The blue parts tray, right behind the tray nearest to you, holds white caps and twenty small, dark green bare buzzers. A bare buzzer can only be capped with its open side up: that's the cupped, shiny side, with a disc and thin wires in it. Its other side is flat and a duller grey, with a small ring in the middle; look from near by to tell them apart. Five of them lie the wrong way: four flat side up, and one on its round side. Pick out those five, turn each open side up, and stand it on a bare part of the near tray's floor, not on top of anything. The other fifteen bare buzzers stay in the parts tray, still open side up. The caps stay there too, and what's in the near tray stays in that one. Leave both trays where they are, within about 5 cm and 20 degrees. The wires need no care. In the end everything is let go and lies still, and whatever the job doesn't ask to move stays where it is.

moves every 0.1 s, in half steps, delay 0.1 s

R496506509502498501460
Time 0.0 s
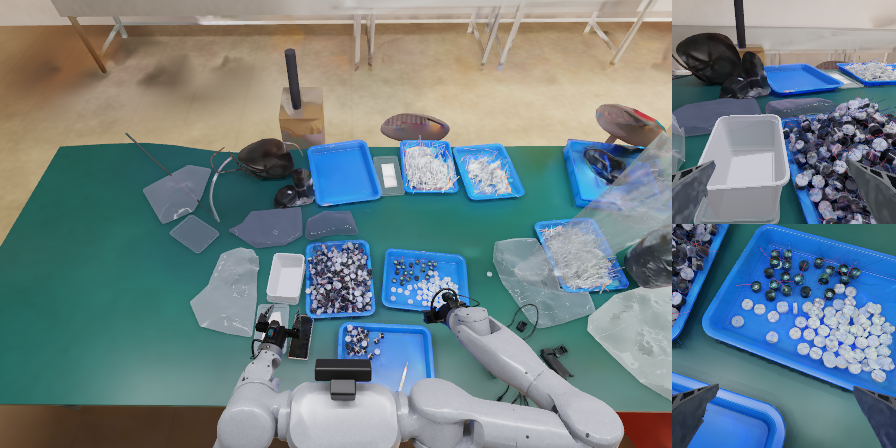C556 R577796365487583554597501523082e619710267 L453794367517527595599498483083e419764231

R493514516502498501460
R485530533504496502460
R479540546506494501477
R470552557507492503490
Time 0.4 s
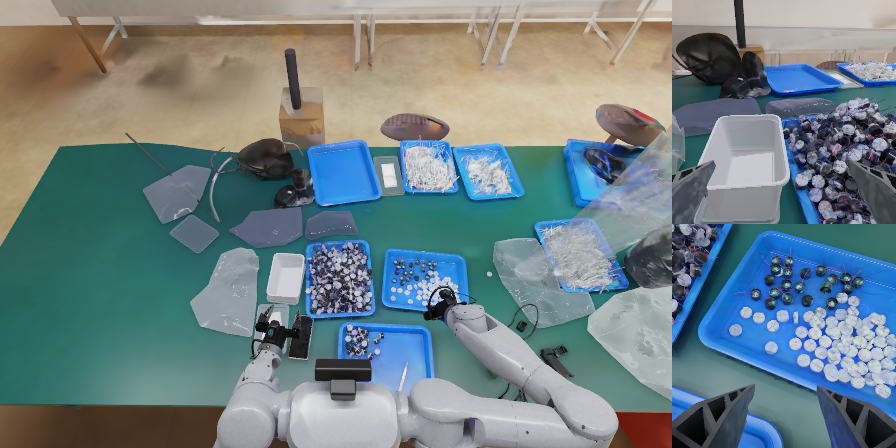C556 R575799371486581557597500525034e619715272 L453794367517527595599498483083e419764231

R464558565507490503500
R461564570508490506500
R458566573508490506500
R460568570507490503500
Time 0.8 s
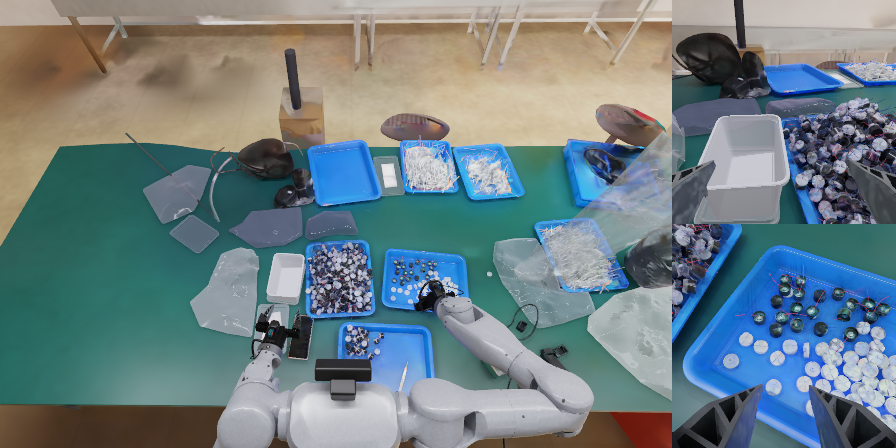C556 R570810385480577561595499531028e618727284 L453794367517527595599498483083e419764231

R460562570509490504500
R466556561506490505500
R469550554506492505500
R477534540505496502500
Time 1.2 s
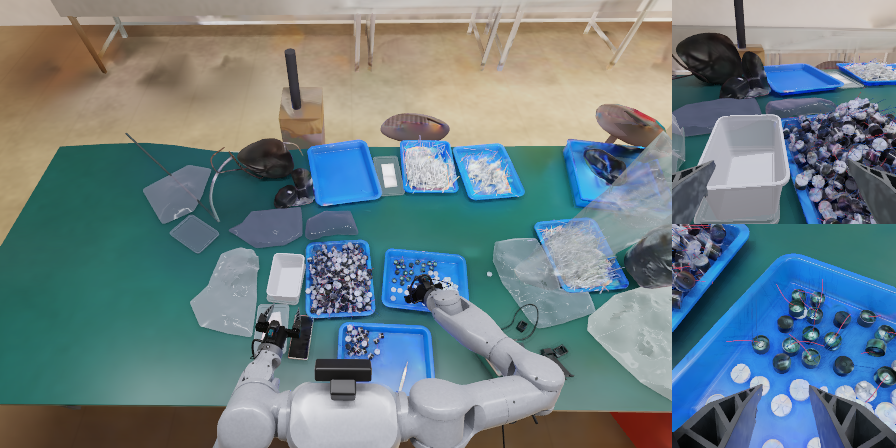C556 R563822398474572564593500537028e614739295 L453794367517527595599498483083e419764231

R482524525502496501500
R491510511
R497504503
R500500500
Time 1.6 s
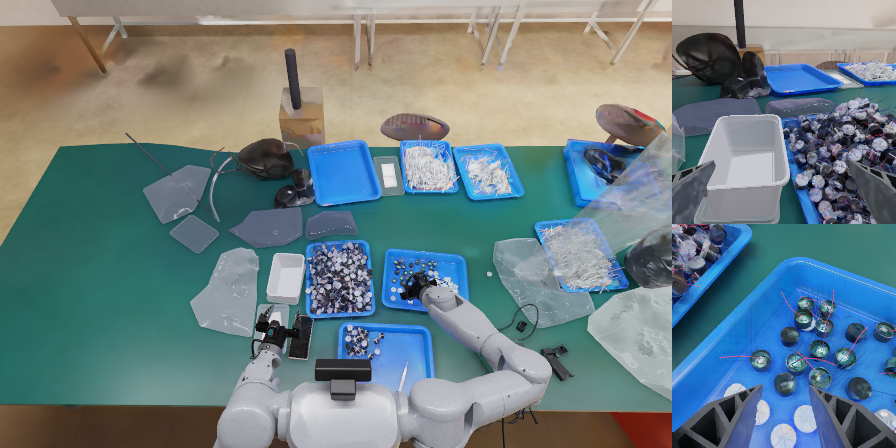C556 R561826403472571565592500539028e611743300 L453794367517527595599498483083e419764231

hold
R498514505
R495528511
R489546515
R487558518
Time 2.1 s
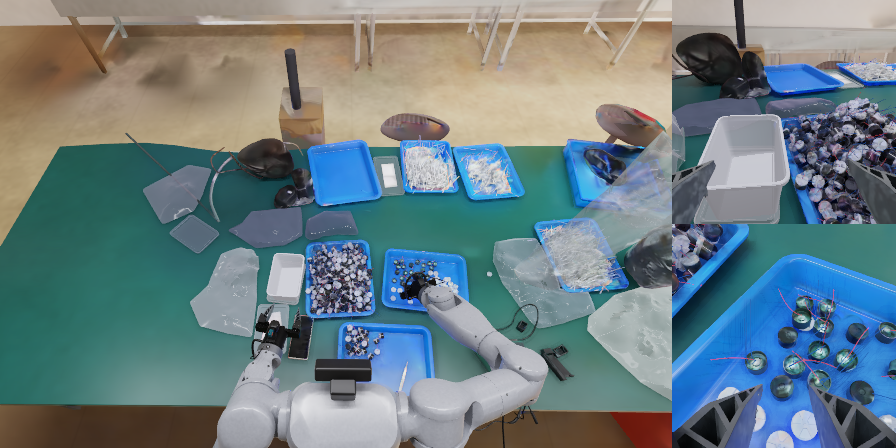C556 R561829405473570565592499539028e609745301 L453794367517527595599498483083e419764231

R487552514
R489540510
R493522506
R496510500
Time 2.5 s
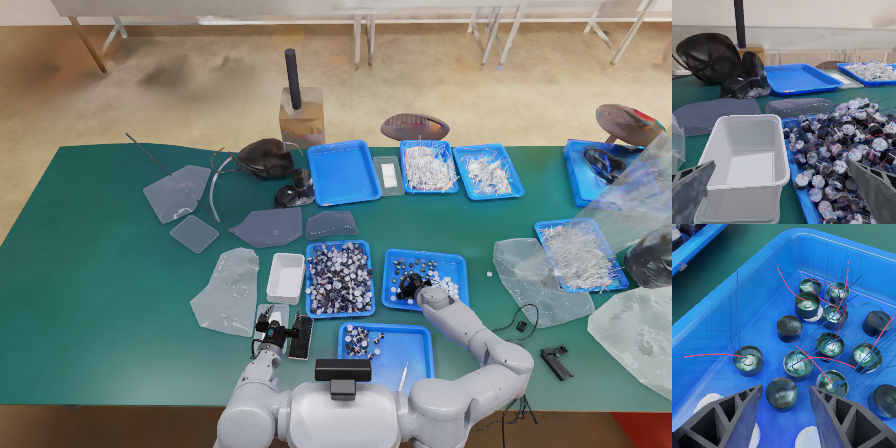C556 R559837408472571565592500539028e605750305 L453794367517527595599498483083e419764231

hold
hold
hold
R501502498500500500484
R501502498500500500484
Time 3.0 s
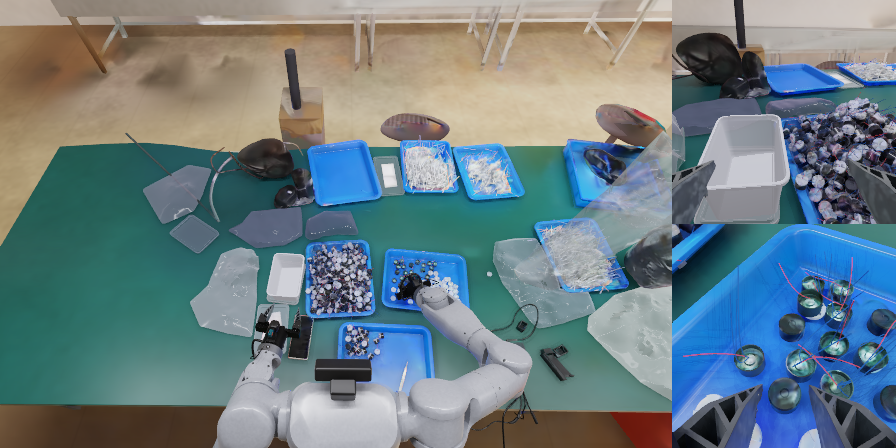C556 R558838408472571565592500539024e604751306 L453794367517527595599498483083e419764231

R501498498500500500491
R501496498500500500494
R499472497498500499494
R501448494496500498494
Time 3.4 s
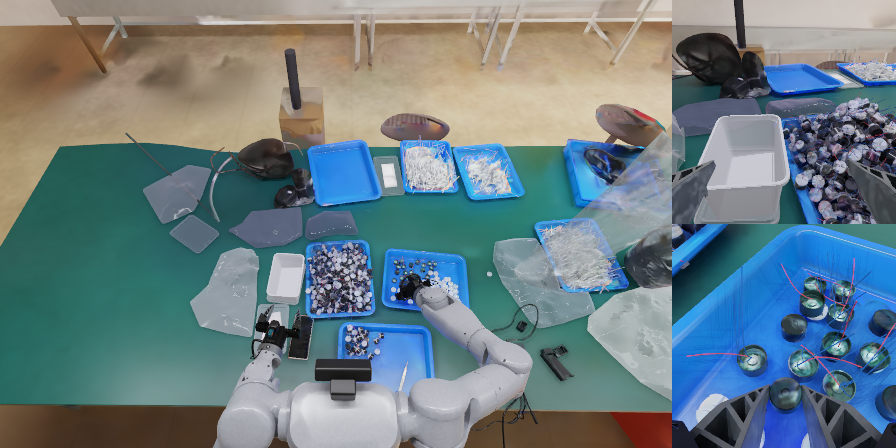C556 R558837407472571564592500540018e605750305 L453794367517527595599498483083e419764231

R498432466484502493504
R495436434467506485500
R484456396448506479500
R480476370435506475500
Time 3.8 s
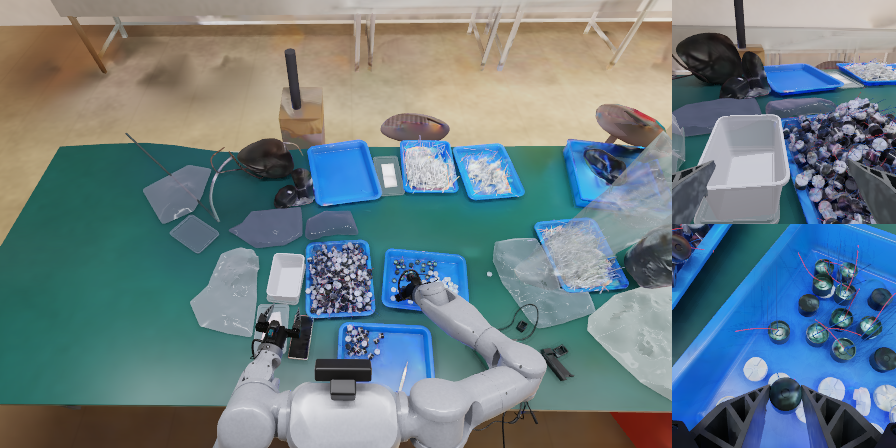C556 R558829395481586548593500536018e609744304 L453794367517527595599498483083e419764231

R471484355428506474500
R467486349424506474500
R466492342419504474500e463464582
R472494329412502471500e451450599
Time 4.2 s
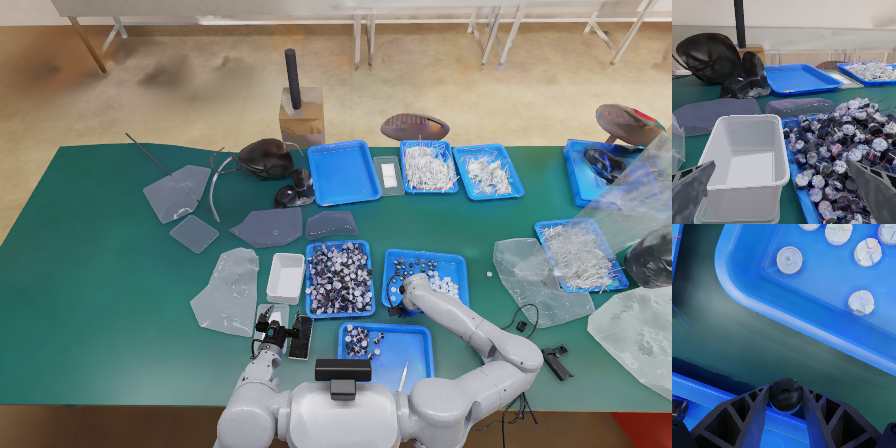C556 R554828367497600503596502529018e606742309 L453794367517527595599498483083e419764231

R483504349420502473500e444458593
R491516375433502474500e440472583
R499530438464498483500e453490555
R501540492492496494500
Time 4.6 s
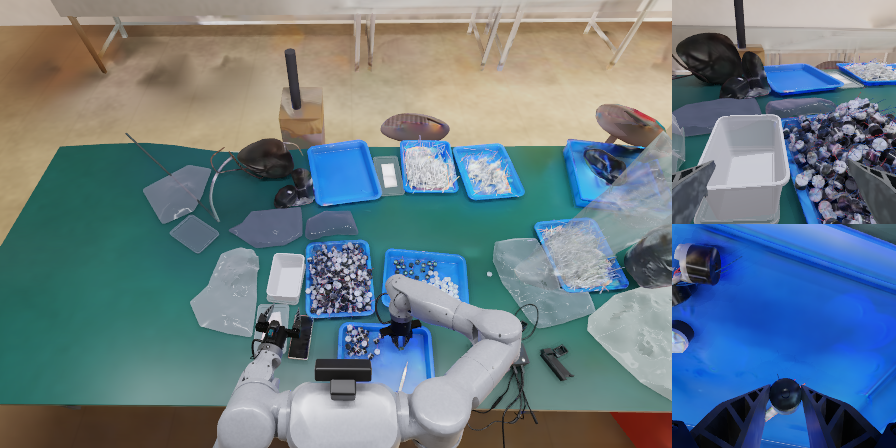C556 R550831341510590458597502526018e598738322 L453794367517527595599498483083e419764231

R498532504
R497526497
R496512498e491490511
R498504499e494484513
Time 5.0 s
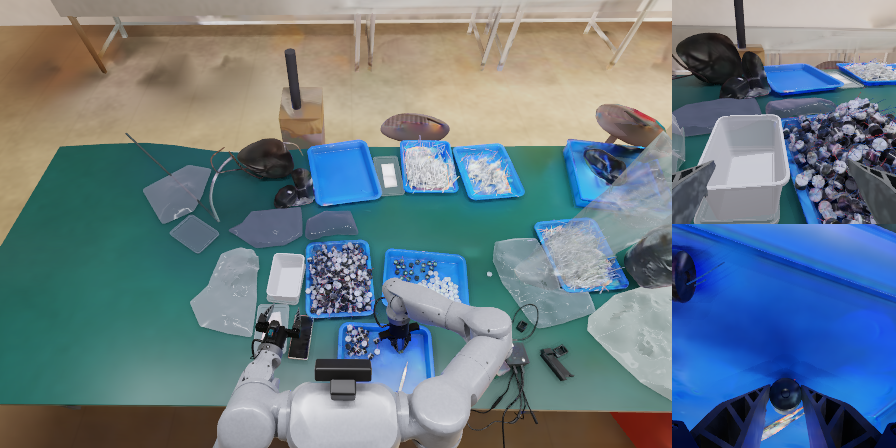C556 R550837340511589456596501526018e595739325 L453794367517527595599498483083e419764231

R502498505
R500498504
hold
hold
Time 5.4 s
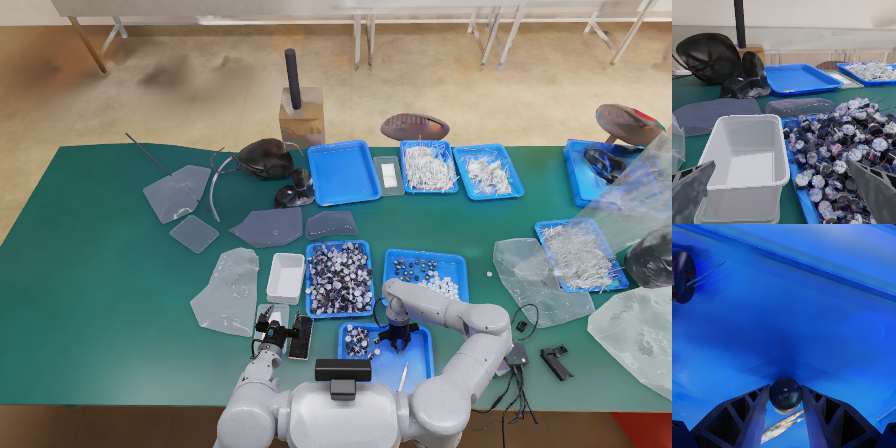C556 R550838340512589456596501527018e594738327 L453794367517527595599498483083e419764231

hold
hold
R498500499500500500514
R498500499500500500512
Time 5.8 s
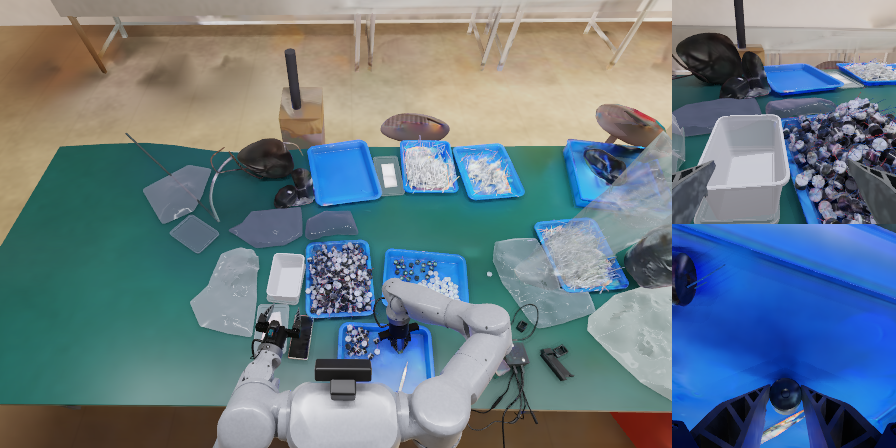C556 R550837341512589456596500527020e594737327 L453794367517527595599498483083e419764231

R500494500500500500508
R500490500e496470514
R502480501513500501500e517460497
R504470506527500503500
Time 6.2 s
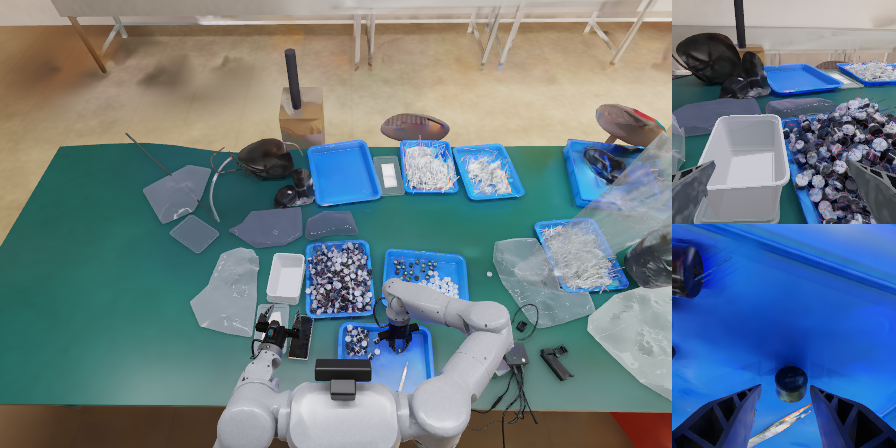C556 R550836340511590457596501526029e595735326 L453794367517527595599498483083e419764231

R500478500546500514500
R501488498563500520500
R500492485574502525500
R502496481582502526500
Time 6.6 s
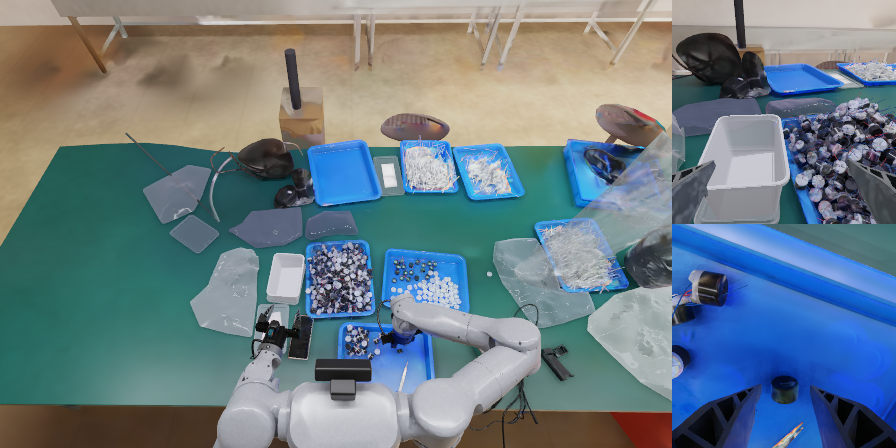C556 R549833344502600497596499528029e608731312 L453794367517527595599498483083e419764231

R504498476586502528500
R504500471588502529500e533492388
R502504470582502526500e516508430
R500510467574500525500e499532473
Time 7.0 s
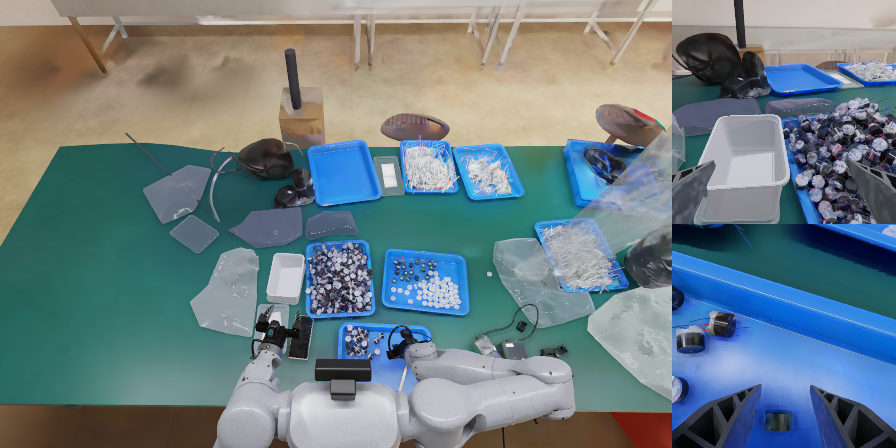C556 R550831347487583554597498526029e617731291 L453794367517527595599498483083e419764231

R500528461544498515500
R502544466517498506500
R498530490507500503500
R499524493
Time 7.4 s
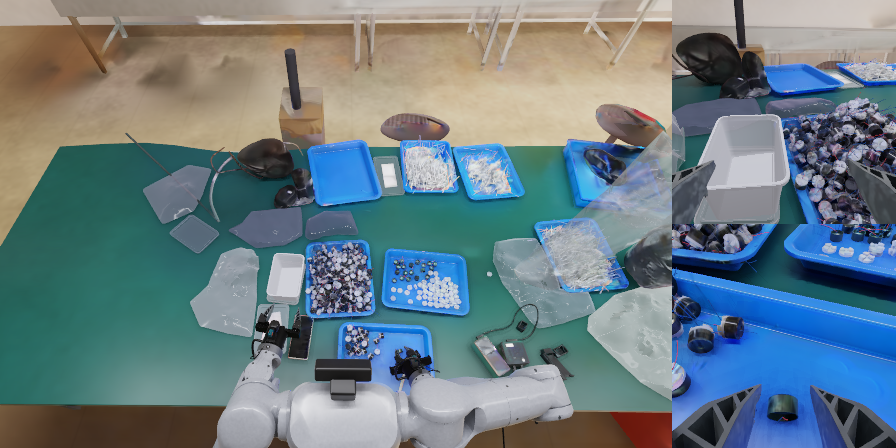C556 R550835343479561576597500526029e616737290 L453794367517527595599498483083e419764231

R499510497
R501504498
hold
hold
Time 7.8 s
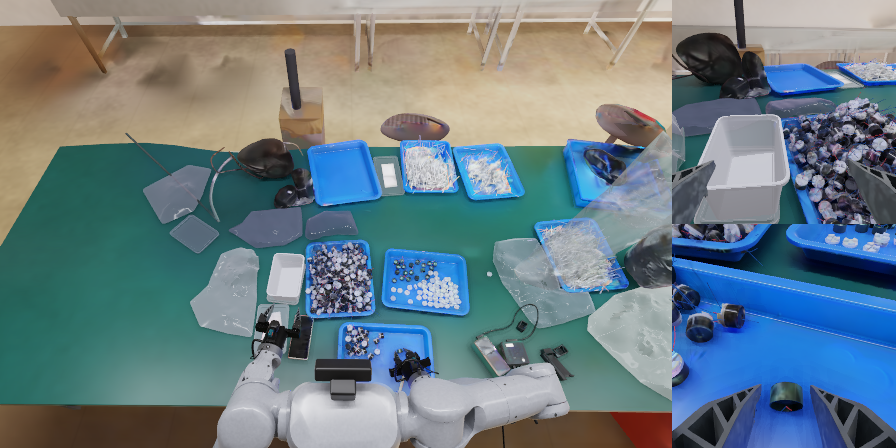C556 R550837342479561576597500526029e615739291 L453794367517527595599498483083e419764231

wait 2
R500500500500500500482
R500500500500500500482
R500498500500500500490
R500498500500500500494
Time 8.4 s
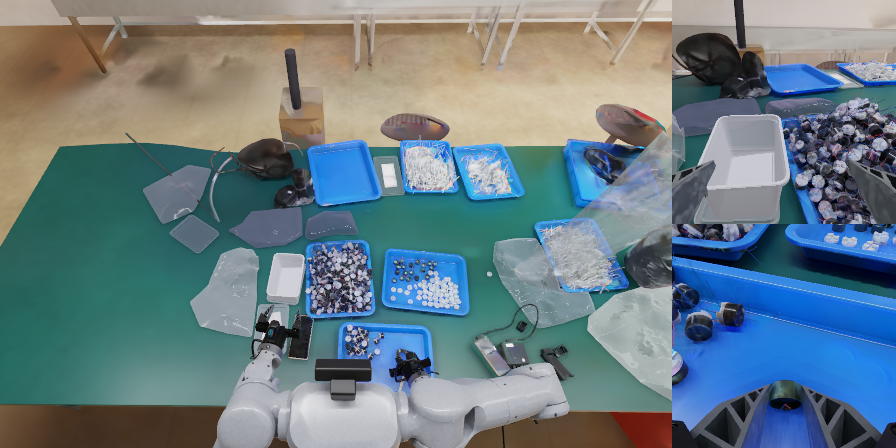C556 R550837342479561576597500526018e615738291 L453794367517527595599498483083e419764231

R500486500496500498494
R500476500493500497494
R503474503475502493504
R506478505458506490500
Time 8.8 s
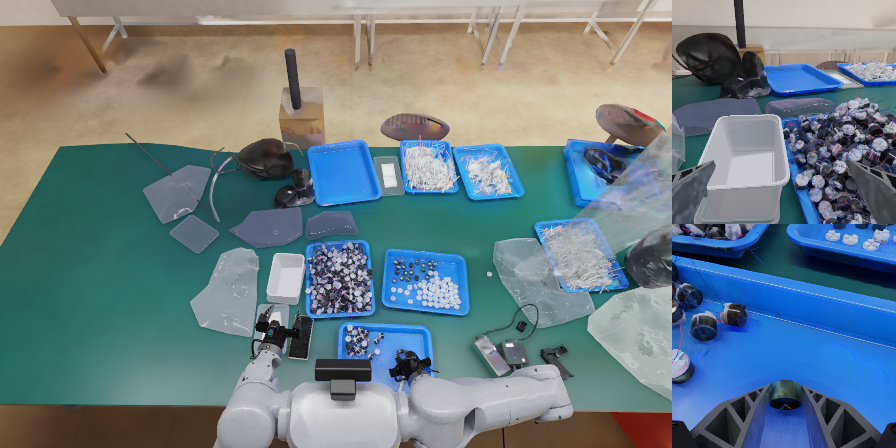C556 R550836341481568571597500526018e616736290 L453794367517527595599498483083e419764231

R508472517446508489500
R508480517432508485500
R505478528430506486500
R501480531425504486500
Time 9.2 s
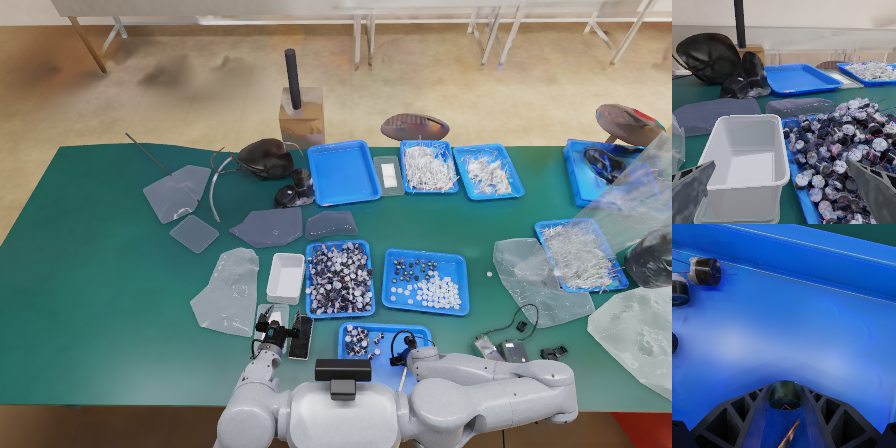C556 R553835338494595530598501519018e616730292 L453794367517527595599498483083e419764231

R503484532425506486500
R502486529424506488500e435514624
R499496530437504489500
R500506529451502491500
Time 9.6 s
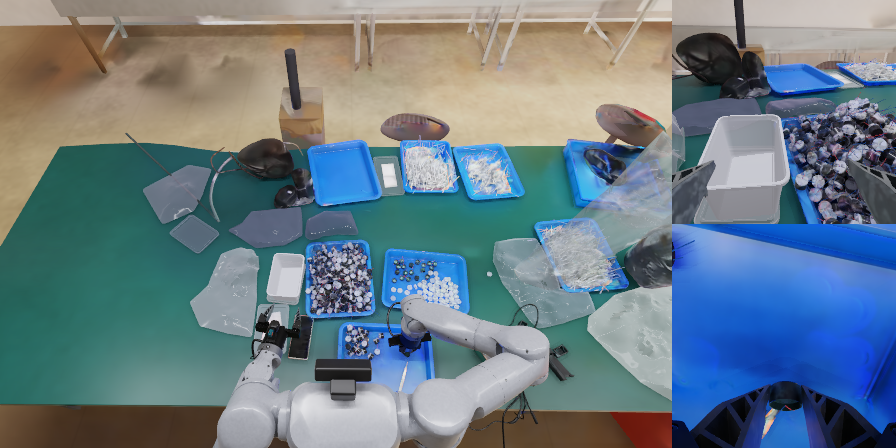C556 R555833339503597475599501513018e608732311 L453794367517527595599498483083e419764231

R499520517474500495500
R501528512490500498500
R498524499
R499518497
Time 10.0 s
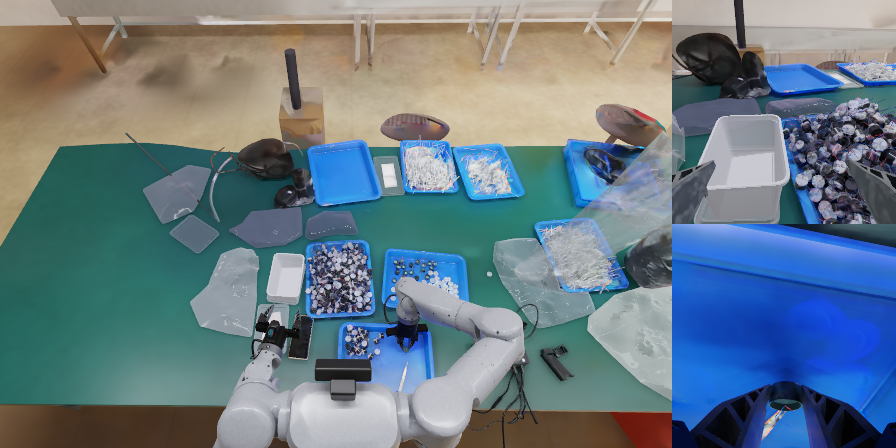C556 R555837342505591459599500512018e599735323 L453794367517527595599498483083e419764231

R498508499e494494508
Re497490507
R503498503
hold
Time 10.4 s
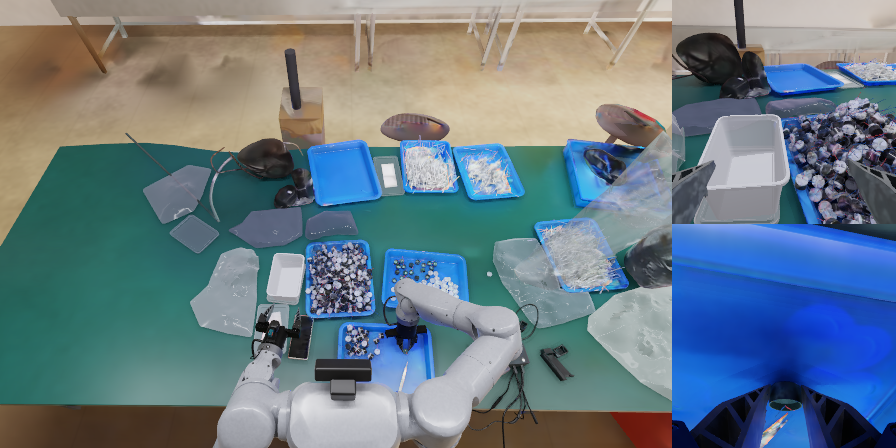C556 R555838341505590458599500513018e598735324 L453794367517527595599498483083e419764231

hold
hold
R500500500500500500514
R500500500500500500510
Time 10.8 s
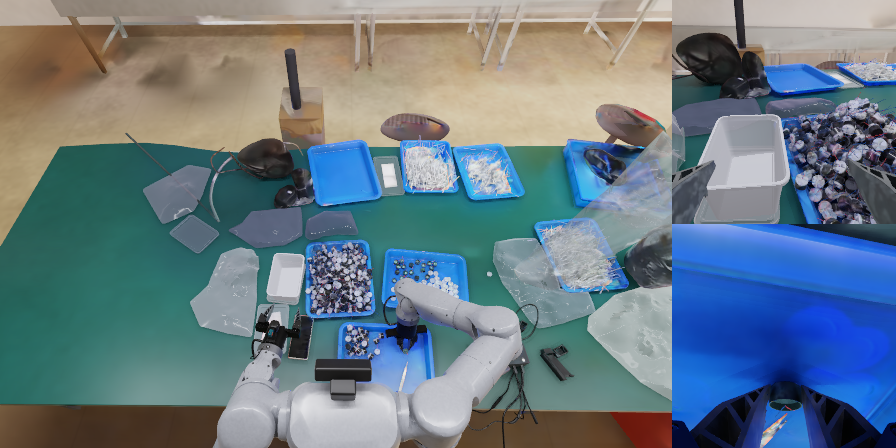C556 R555838341505591458599500513020e598734324 L453794367517527595599498483083e419764231

R500490500500500500505
R500478500
R503456512506498501500
R507438523511498500500e519450491
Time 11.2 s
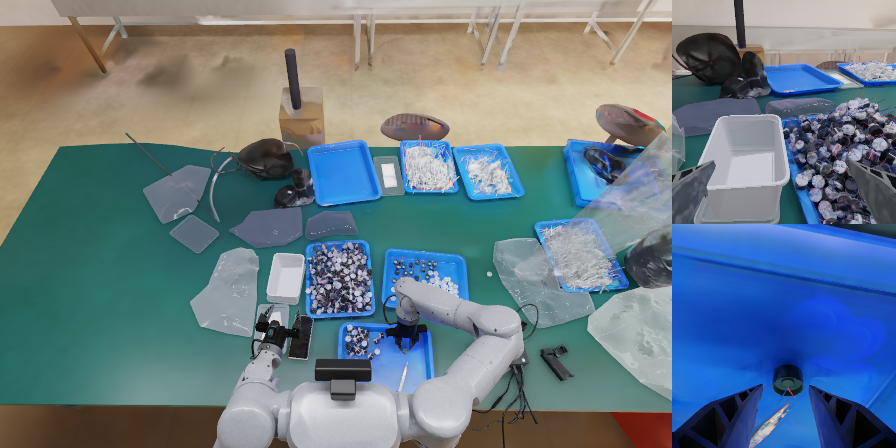C556 R555835341505591458599500513028e599732323 L453794367517527595599498483083e419764231

R518446557529494504500e528454477
R528462589543490506500
R533480612555490510500
R537492627562488513500
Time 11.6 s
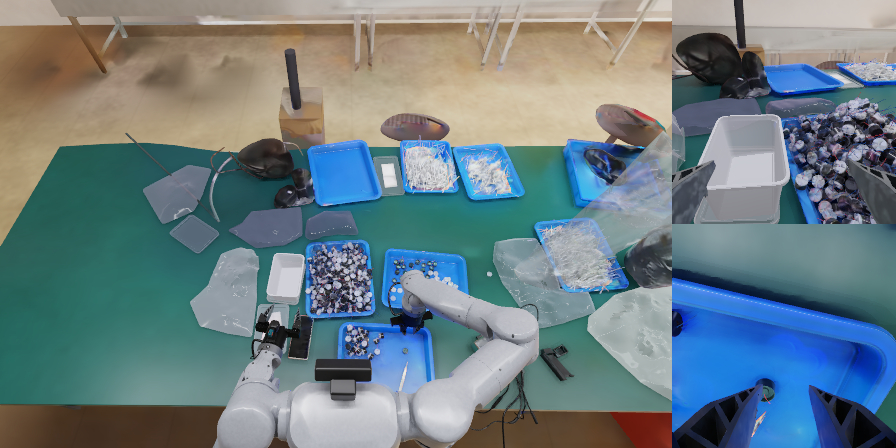C556 R559827356504598482598499520028e605726318 L453794367517527595599498483083e419764231

R541500628564488518500
R547502633568486520500
R552510633567486522500
R552518627563488522500
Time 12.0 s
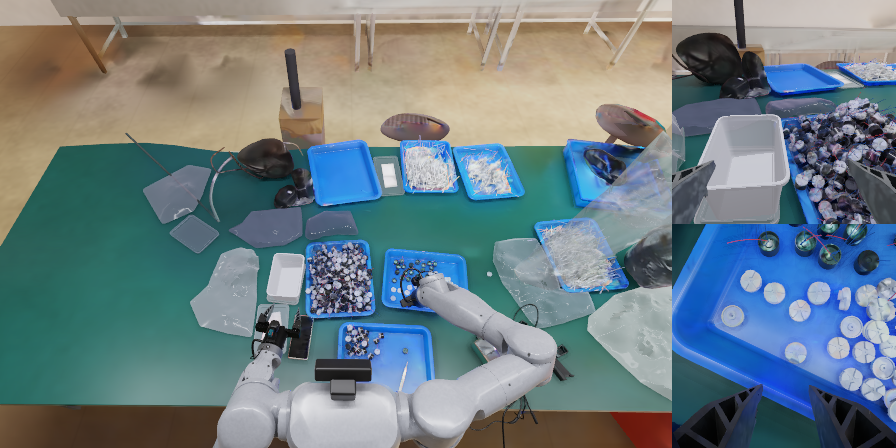C556 R565825386489594533595500531028e611729308 L453794367517527595599498483083e419764231

R548528603549490518500
R540538586539490516500
R524534555526494510500
R514532526512498503500
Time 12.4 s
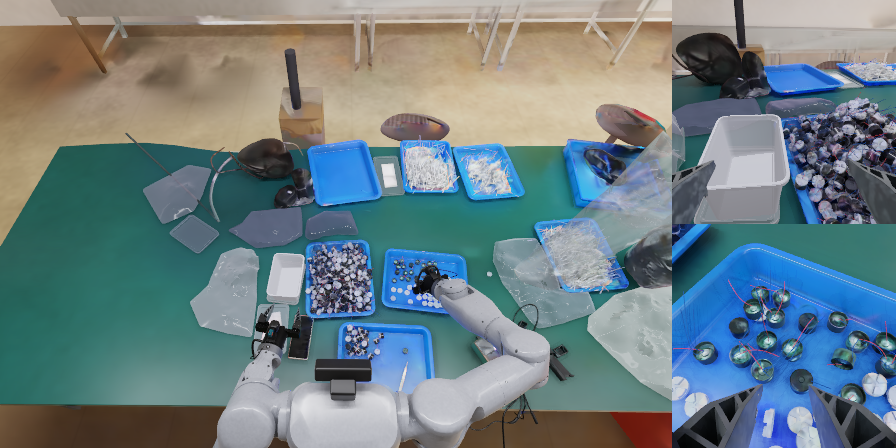C556 R573828409474573563592500539028e610734308 L453794367517527595599498483083e419764231

R500518509
R502508501
hold
hold
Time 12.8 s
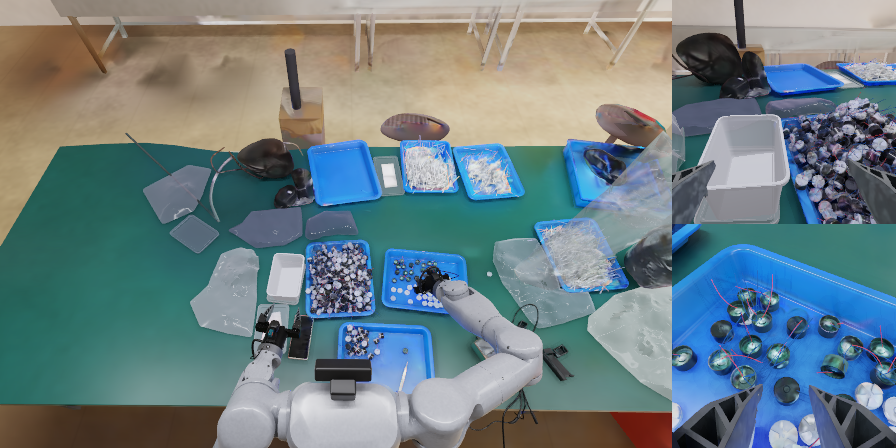C556 R574831411472571565592500540028e608737310 L453794367517527595599498483083e419764231

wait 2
R499510502
R499516506
R497526507
R493532510
R494530508
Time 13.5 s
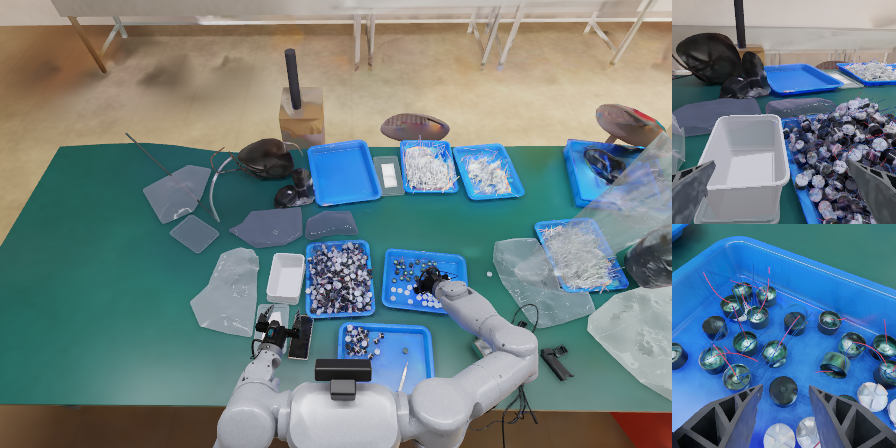C556 R574834412472571565592500539028e606738312 L453794367517527595599498483083e419764231

R495524506
R498512504
R498506499
hold
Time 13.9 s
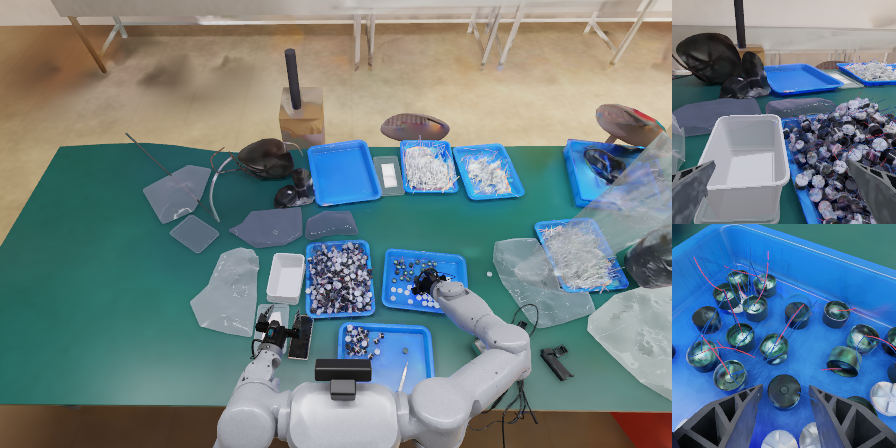C556 R574838413472571565592500540028e604741314 L453794367517527595599498483083e419764231

hold
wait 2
R500500500500500500485
R500500500500500500485
R499496502500500500491
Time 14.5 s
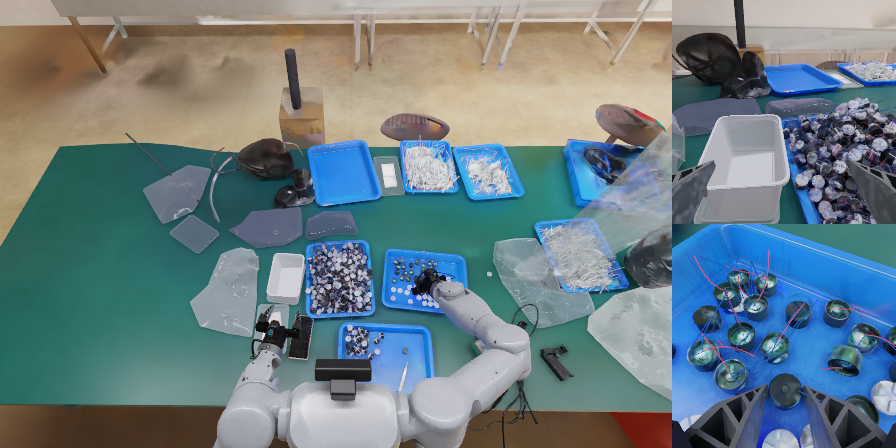C556 R574838413472571565592500540020e604741314 L453794367517527595599498483083e419764231

R499494502500500500494
R498468499500500500494
R500446496500500500494
R496436476491502496504
